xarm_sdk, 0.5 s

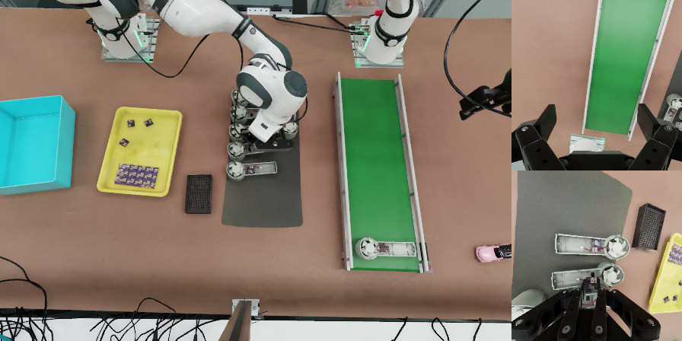R 457 15 76, 4 -28 -96, 17 -94 29, 25. L 551 508 466, -4 5 -100, 12 -99 -6, 88. Camera 885 23 1039, -32 0 -95, -2 100 1
right.set_servo_cartesian([456.6, 15.3, 75.5, 163.3, 0.4, 9.9])
right.set_gripper_position(241)
left.set_servo_cartesian([550.9, 508.2, 465.9, -176.6, 2.2, 7.3])
left.set_gripper_position(848)

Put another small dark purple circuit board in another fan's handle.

right.set_servo_cartesian([456.5, 14.7, 60.3, 162.7, 0.1, 9.8])
right.set_gripper_position(0)
left.set_servo_cartesian([550.9, 508.2, 466.0, -176.6, 2.2, 7.3])
left.set_gripper_position(850)
